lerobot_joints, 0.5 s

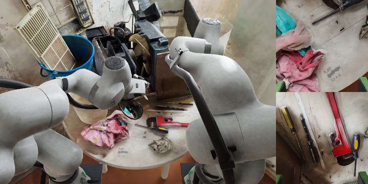R joints -21 -40 27 -154 22 115 101, 341 -245 261, -1 6 -100, -95 31 3, 91. L joints -30 -41 -23 -165 -19 134 7, 226 38 216, 11 -9 -99, -66 -75 0, 91. Camera -373 -1 1083, 64 0 -77, -1 -100 0
{"right_j1.pos": -20.5, "right_j2.pos": -39.6, "right_j3.pos": 26.6, "right_j4.pos": -153.7, "right_j5.pos": 21.8, "right_j6.pos": 115.0, "right_j7.pos": 100.6, "right_grip.pos": 100, "left_j1.pos": -29.6, "left_j2.pos": -40.7, "left_j3.pos": -23.1, "left_j4.pos": -165.0, "left_j5.pos": -18.7, "left_j6.pos": 133.6, "left_j7.pos": 6.8, "left_grip.pos": 100}

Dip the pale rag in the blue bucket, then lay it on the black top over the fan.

{"right_j1.pos": -22.0, "right_j2.pos": -39.4, "right_j3.pos": 21.5, "right_j4.pos": -152.3, "right_j5.pos": 14.7, "right_j6.pos": 114.7, "right_j7.pos": 86.6, "right_grip.pos": 100, "left_j1.pos": -30.8, "left_j2.pos": -24.8, "left_j3.pos": -29.8, "left_j4.pos": -158.6, "left_j5.pos": -19.3, "left_j6.pos": 140.1, "left_j7.pos": 4.3, "left_grip.pos": 100}
